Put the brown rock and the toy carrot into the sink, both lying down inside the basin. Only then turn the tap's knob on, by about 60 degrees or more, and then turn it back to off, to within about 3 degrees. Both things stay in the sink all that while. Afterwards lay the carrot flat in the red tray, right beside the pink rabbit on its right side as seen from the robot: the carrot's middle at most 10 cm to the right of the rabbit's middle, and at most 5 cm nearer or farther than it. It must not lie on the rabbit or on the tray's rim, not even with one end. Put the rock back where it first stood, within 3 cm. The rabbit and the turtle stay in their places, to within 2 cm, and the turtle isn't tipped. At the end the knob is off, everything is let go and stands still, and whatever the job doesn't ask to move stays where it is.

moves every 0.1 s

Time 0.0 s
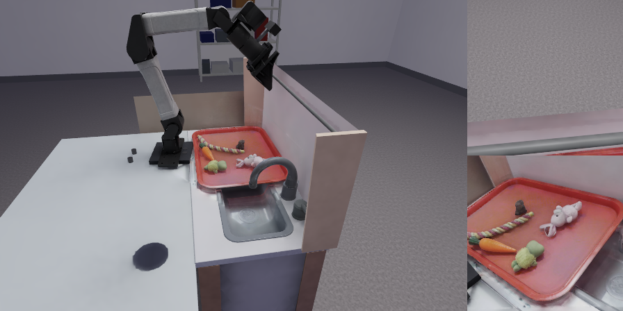C531 R529570481573568504506499400072

R492503498500500501484
R483506497500500502484
R471512496499498504492
R460522494498497507507
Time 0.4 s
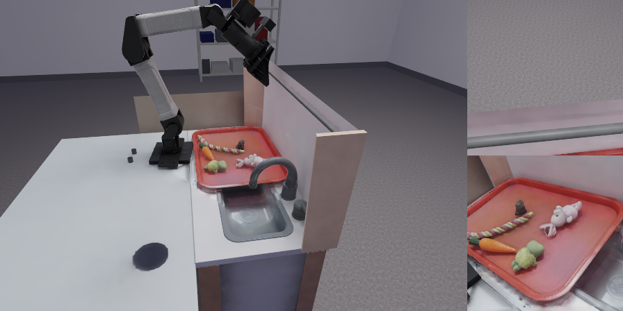C531 R526567480576564504506499400057

R449542494494491515500
R442556496491485522500
R442569501488477528500
R444575504486472532500
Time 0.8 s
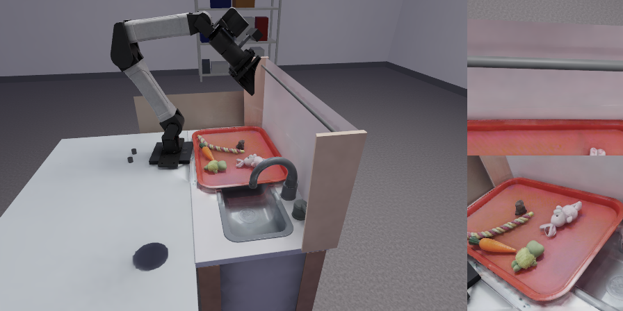C531 R513577479569572506518491402056

R452576504487470532500
R458574503488470531500
R469558502491475525500
R476544502493480520500
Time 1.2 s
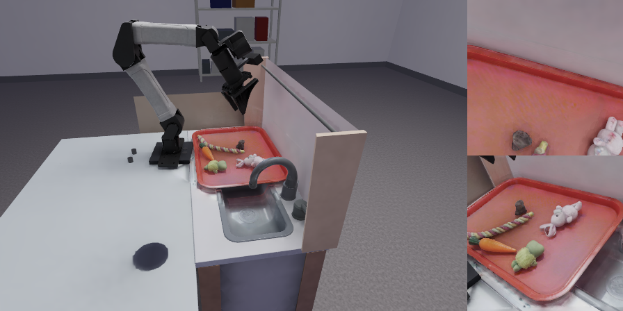C531 R506593479550586511542487410056

R481528502496487514500
R482522503498491511500
R482521503499494511500
R482521503500495511500
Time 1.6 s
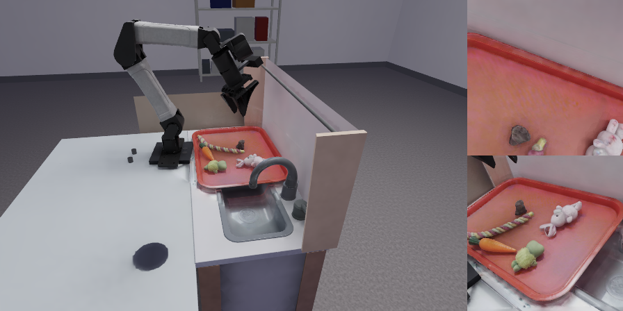C531 R506594478549587511547485413056

R482521503500496511500
R482521503501496511500
R484518503500497510500
R489511502500498507500
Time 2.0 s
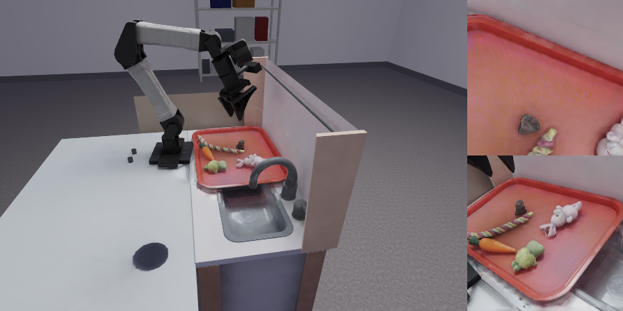C531 R502598479542590513551489415056

R494505501500499504500
R498501500
hold
hold
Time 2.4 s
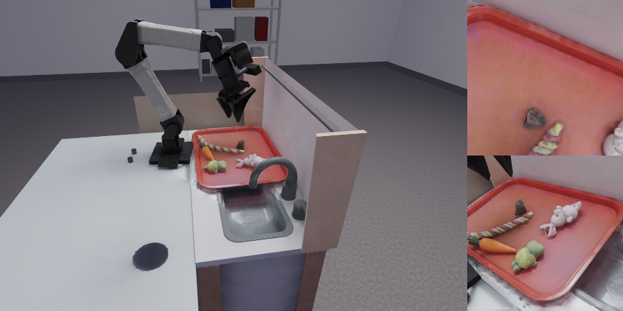C531 R501599479539591513552490415056

R502499499
R502499499
hold
R502499499
R501499500
hold
R501499500
R506503501501499498500
R510507502502498496500
R515521504504494495500
R520533506505490493500
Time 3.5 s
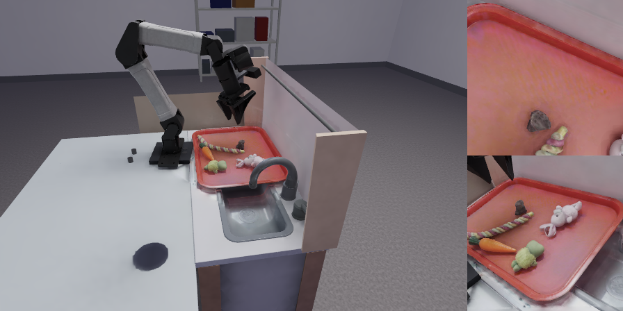C531 R501603480537591517555493417056

R525544508506487492500
R529547512507485489500
R530540511506488487500
R530531509505491486500
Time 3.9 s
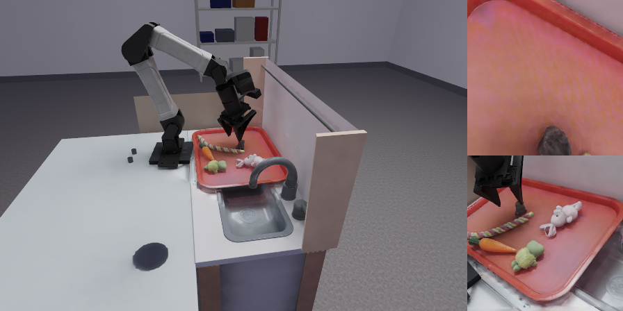C531 R502620483534590527564499423056

R528520510503492486500
R525515511502493487500
R521512509501495490500
R517510506501497492500
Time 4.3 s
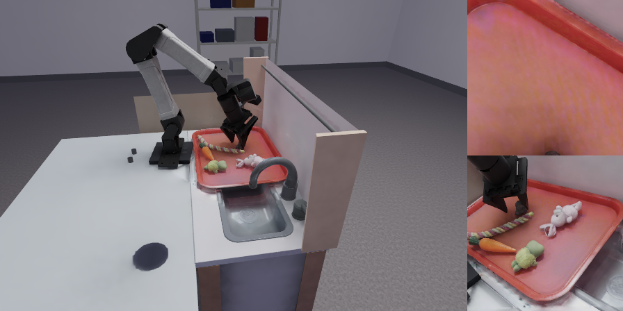C531 R505627485537588530568497427056

R512507504500498494500
R508505502500498495500
R507503502500498496500
R507502502500499496500
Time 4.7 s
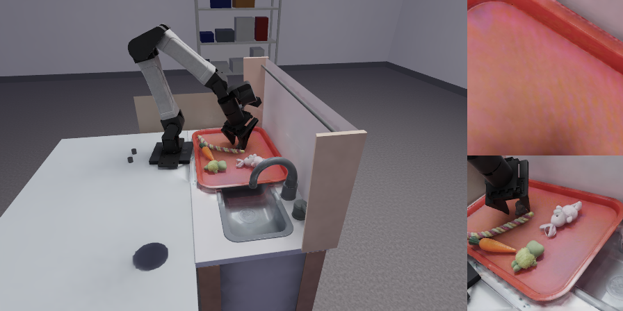C531 R505629485538587531568496427056

R507501502500499496500
R506500502500499496500
R506500502500499497500
R506499502500499497500
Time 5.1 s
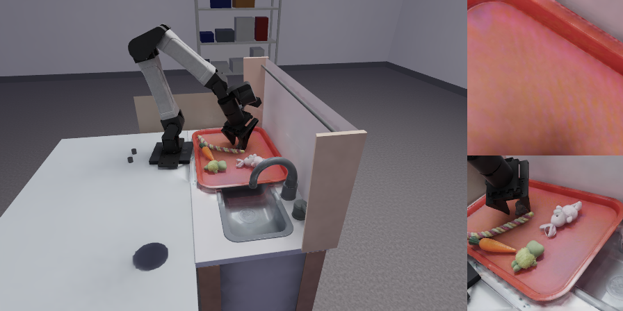C531 R506629485538587531569495427056

R506499502500499497500
R504500501
R502500501500500499460
R500500500500500500460
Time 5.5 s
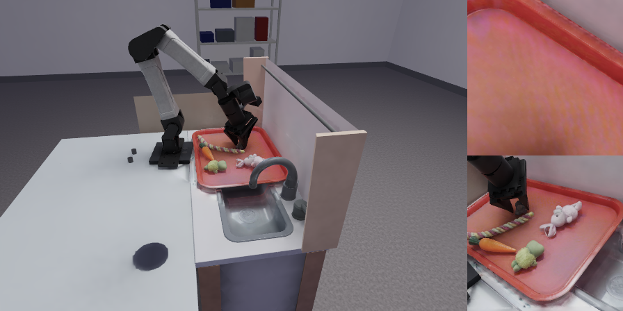C531 R507629485540586531569494428035

R500500500500500500460
R500500500500500500472
R500500500500500500473
R499500500500500500473
R500500500
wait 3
R503488499500500498490
R506475499500501497490
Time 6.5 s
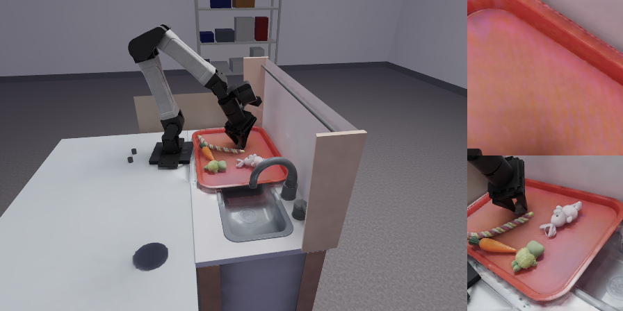C531 R507629485540586531569494428028

R505464494500503497490
R504453488500505498490
R500451476501510501490
R492456466501515505490
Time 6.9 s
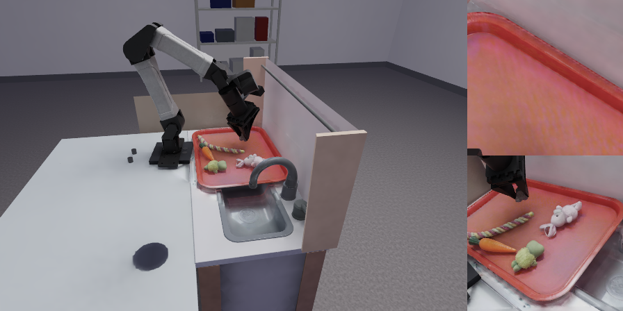C531 R510618481545584529564491424028

R481466449502522512490
R474472439503526517490
R470475428503532518490
R468478424503535519490
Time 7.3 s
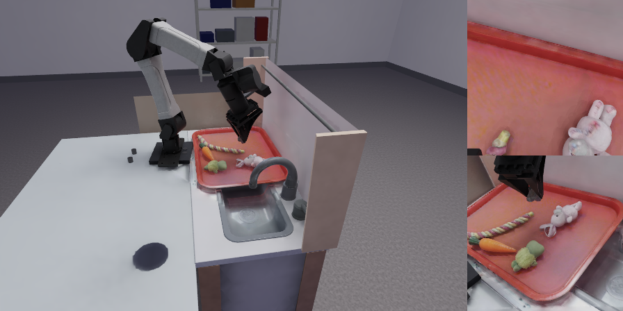C531 R507609459544589516536499407028

R466485425503537517490
R466489425503538515490
R473495422501539511490
R480498418500541507490
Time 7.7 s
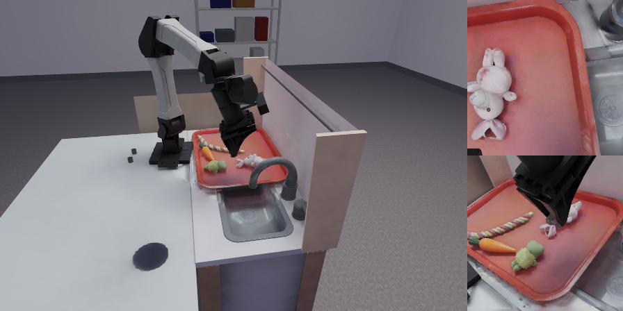C531 R499608433537593502497504400028

R490500416500542505490
R498500414499543503490
R509501413497544500490
R515501413495545498490
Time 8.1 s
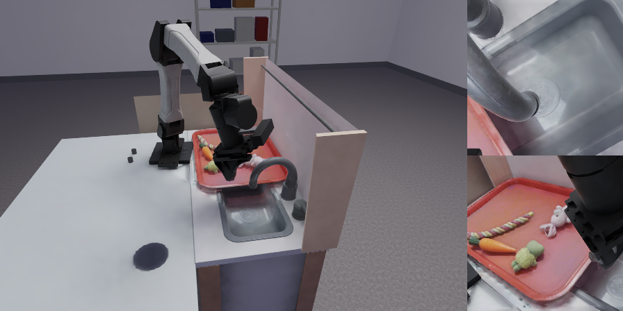C531 R499612408531595491458505410028

R521504421494545497490
R524507428493544496490
R527518451492540496490
R529528469493537497490
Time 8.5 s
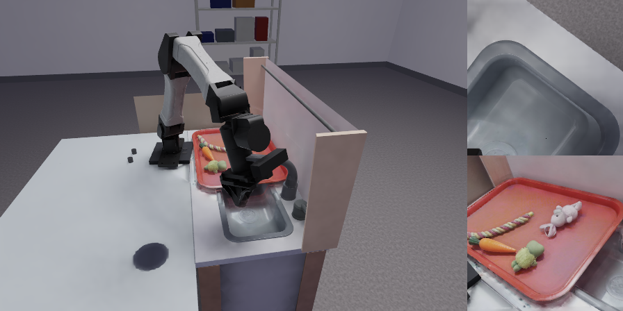C531 R506619390526594476427503431028

R530535480490536496490
R533542487488535495490
R526543491489530495490
R520539487489525495490
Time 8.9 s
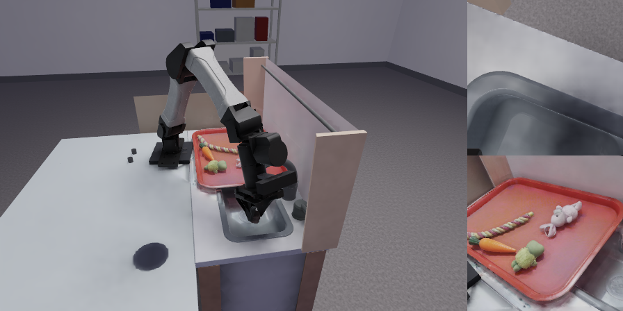C531 R515633390520591465413500451028

R512528483490519495490
R508521482491514496490
R505515484493510497490
R504513487495508498490
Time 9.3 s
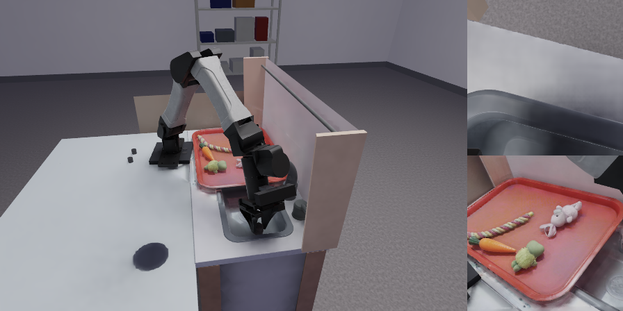C531 R517641388518589457408500460028

R504512493498504498490
R505511498500501497490
R503508500
R503506500
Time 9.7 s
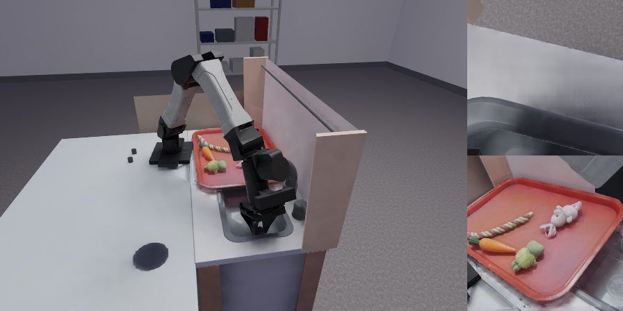C531 R518643387519588456408501461028

R502504499
R502504499
R501504500
R501504500
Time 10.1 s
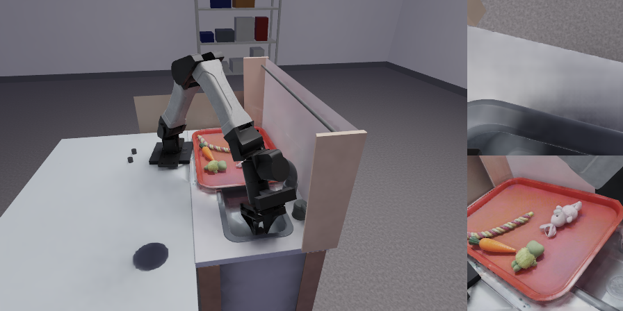C531 R518643387520587456408501461028

R500504500
R500502500
R500500500500502500526
R500499499500502500526
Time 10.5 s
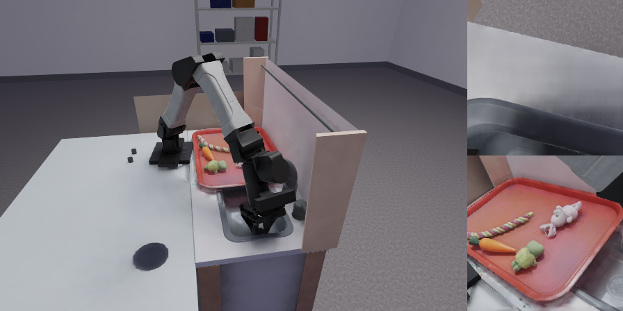C531 R518644387520588456408501461038

R500499499500501500525
R500499499500501500505
hold
hold
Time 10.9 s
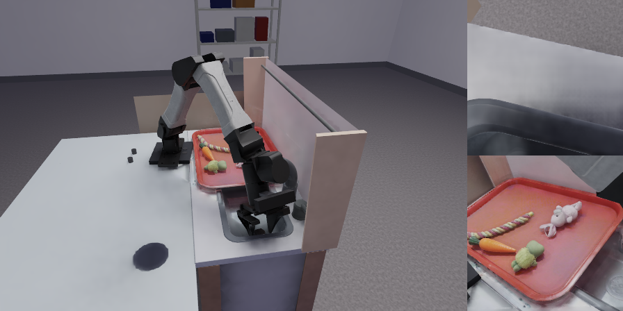C531 R518644387520588456408502462053

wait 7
R504479496498500498500
R507459492496500496500
R499444490497501497500
R490432491498502497500
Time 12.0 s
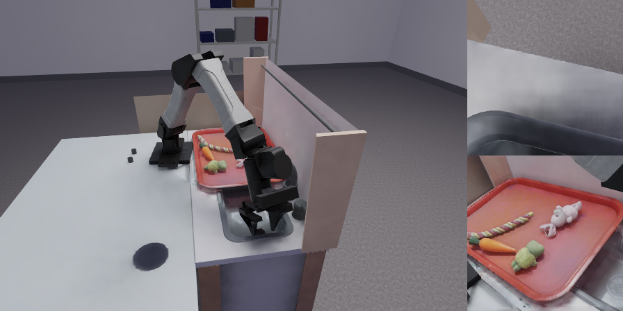C531 R520638385521587455407503462053

R476425497502503498500
R464425502507503499500
R453436516512503501500
R448448530516501502500
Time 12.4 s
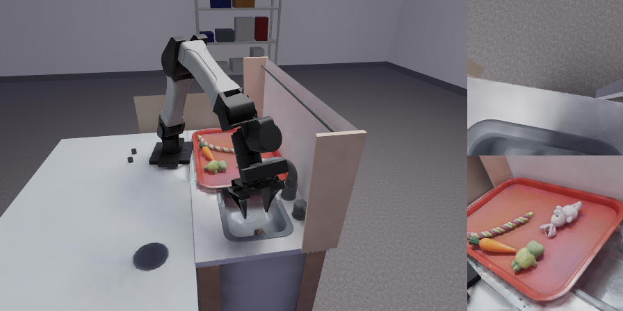C531 R511619382521588457405507469053

R444465558520499505487
R444476576521497506487
R451480593520495506500
R456484603519495507505
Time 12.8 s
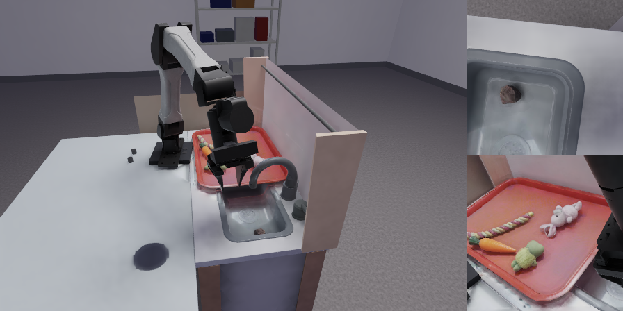C531 R496611400517594472405509472041

R459485601515496508500
R461487598512497510500
R463489596510499511500
R464491594510500512500
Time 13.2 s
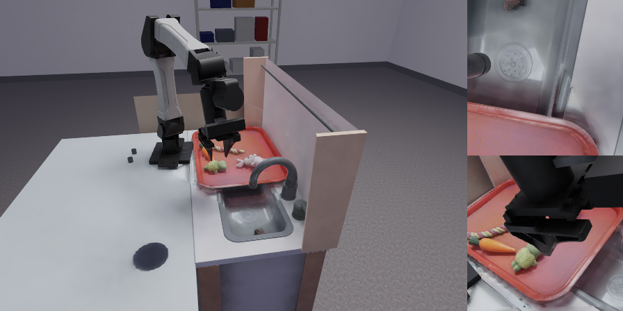C531 R489606429513598483406506467041

R465492595510501513500
R464492595510502514500
R462492590509504514500
R460492584509505514500
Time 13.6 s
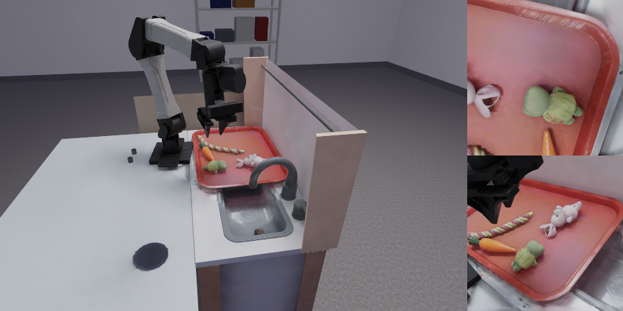C531 R484602457505599491408502462041

R467496561506506513500
R475500542504506511500
R481503521502507508500
R484504510501506506500
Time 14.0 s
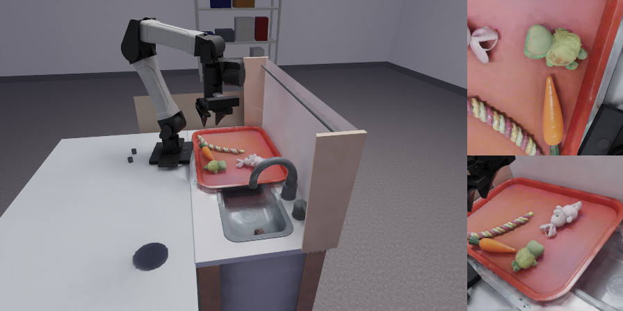C531 R481601469499600496407497464041

R485504505500504505500
R485503504500502504500
R485503503500501504500
R485503503500500504500
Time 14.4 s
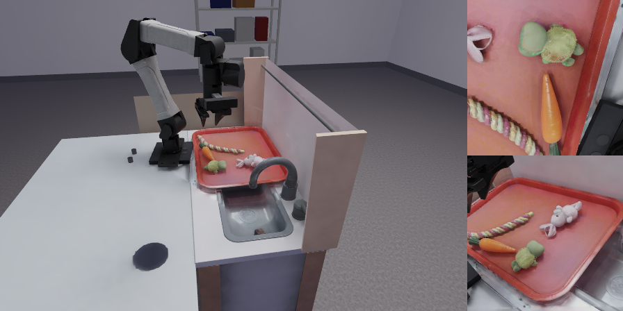C531 R479601470497600496406496467041

R488502502499500503500
R492501501
R496500500
hold
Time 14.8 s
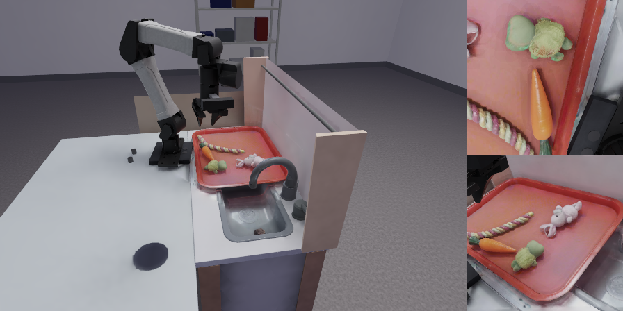C531 R477601470495600495406494467041

hold
hold
hold
R504507498499499498500
R506513497497497497500
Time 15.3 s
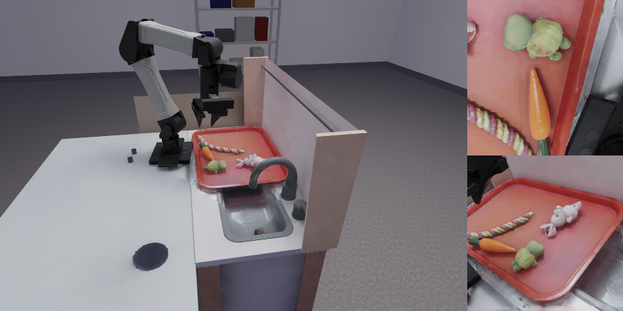C531 R476602471493600495406492466041

R507530496493494495500
R513544493489492491500
R517550491488492490500
R523549488488494489500
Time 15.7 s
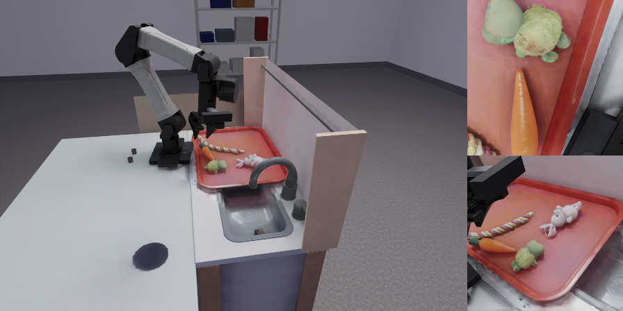C531 R472616472491599489410488459041

R528539487491497488500
R528532488493499488500
R526524490495500489500
R523520492497500491500
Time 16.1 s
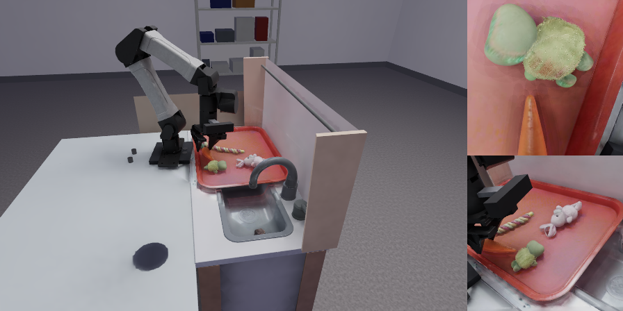C531 R474626470497599484410490457041

R517514494498500494500
R513510496499500496500
R511506496499500496500
R511504497499500496500
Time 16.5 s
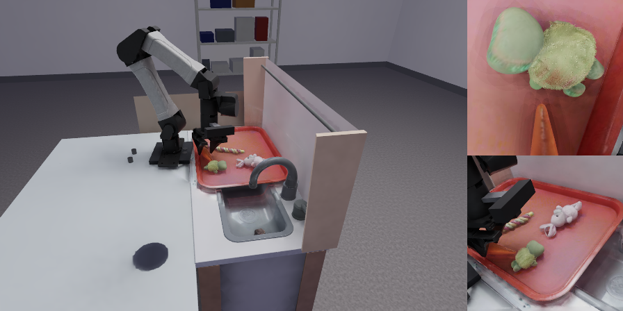C531 R475629470498599483410491457041

R510503497499500497500
R510503497499500497500
R510503497499500497500
R510503497499500497500
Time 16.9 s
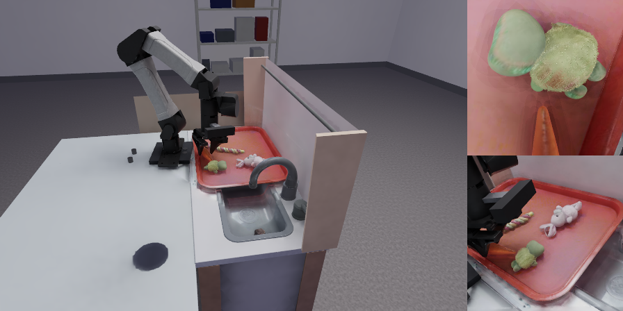C531 R476629470498599483410491457041

R509502497499500497500
R506501498
R504500499500500498460
R501500500500500499460
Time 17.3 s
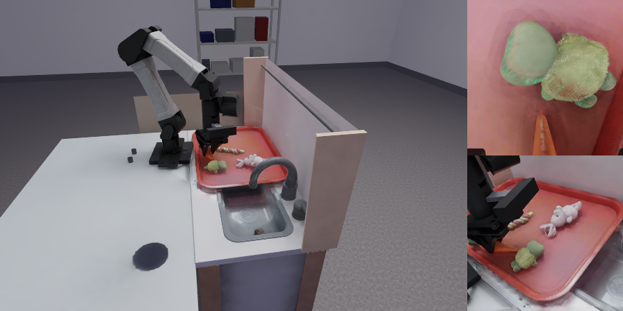C531 R478629469501598482410493457020

R500500500500500500474
R499500500500500501486
R499500500500500501487
R499500500500500501487
hold
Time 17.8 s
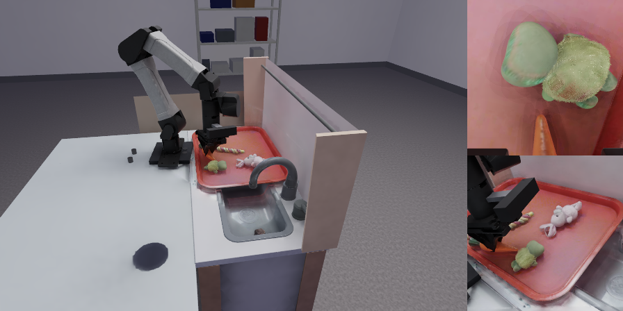C531 R478630469500598482410493457014

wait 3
R502489500500500499490
R504478499500500497490
R504467496501501497490
R504458492502502497490
R503461483503502499490
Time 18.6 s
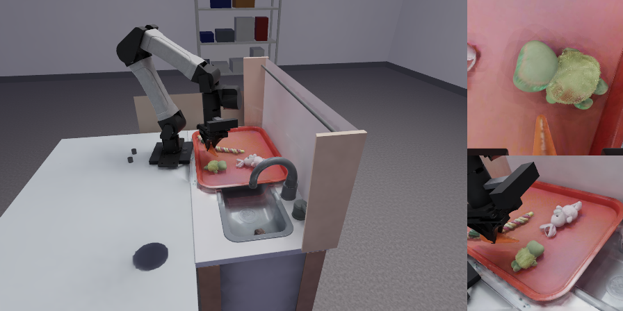C531 R480622466504598481408496461014

R500468476505502502490
R502474463506501502490
R507477453506501501490
R510478444507501499490
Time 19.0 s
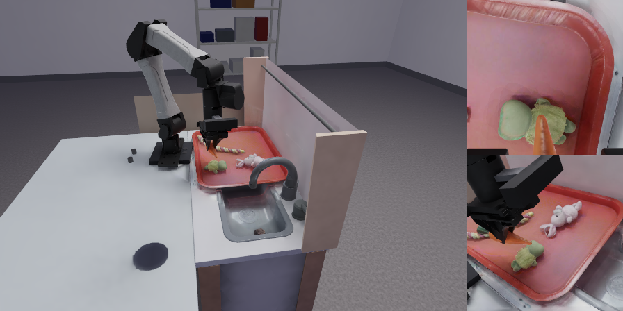C531 R482615451500599483404495471014

R512477439507500498490
R515481433508501497490
R517485431508501497490
R519494431508502497490
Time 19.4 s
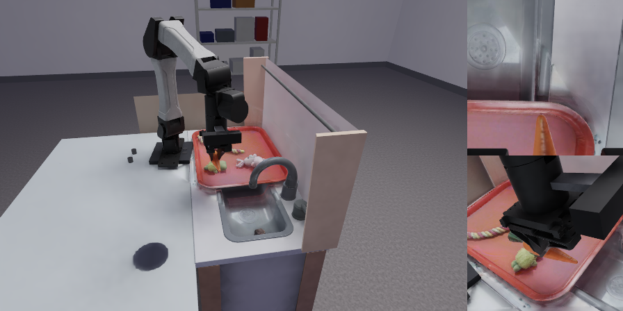C531 R487612426499599488402497480014

R521502433508503496490
R525510437507504497490
R528516440506504497490
R533520451501502497490
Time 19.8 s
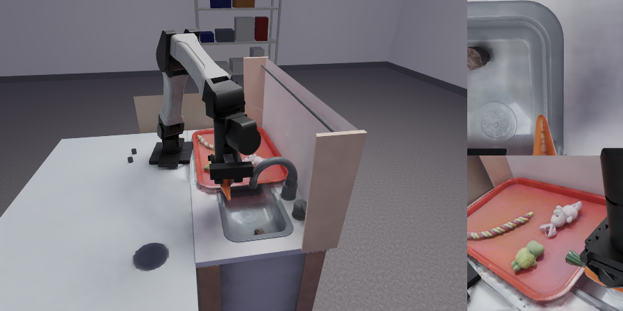C531 R496618403500600491401499487014

R536522459497500498490
R532531479496499499490
R531541488495499499490
R527543496495499499490
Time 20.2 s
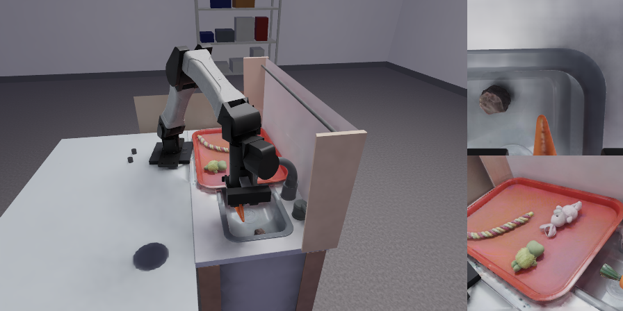C531 R504628397500599490401498486014

R520545497495499499490
R512539495496501499490
R508533492496501499490
R506525491496501498490
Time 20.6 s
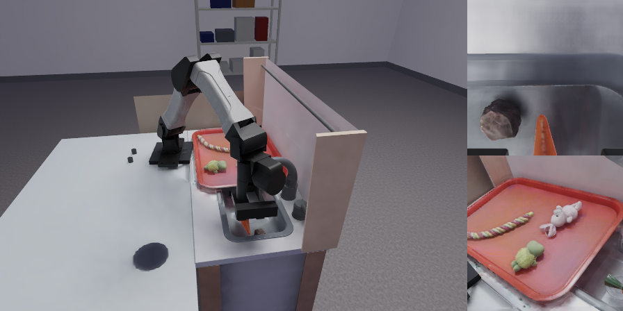C531 R507640397499599488401497485014

R505520493497501498490
R504516496
R503514497
R502511498
